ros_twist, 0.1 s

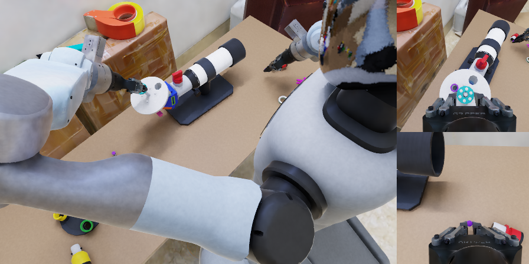R 370 -410 507, 50 2 -86, 3 -100 0, 11. L 510 57 693, 11 -59 -80, -91 -39 17, 34. Camera -15 357 1415, 36 -37 -86, -72 -70 0

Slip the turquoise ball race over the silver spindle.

right_twist: {linear: {x: 0.000, y: 0.000, z: 0.000}, angular: {x: 0.00, y: 0.00, z: 0.00}}
right_gripper: {position: 0.000}
left_twist: {linear: {x: -0.001, y: -0.004, z: -0.009}, angular: {x: 0.00, y: 0.00, z: 0.00}}
left_gripper: {position: 0.000}
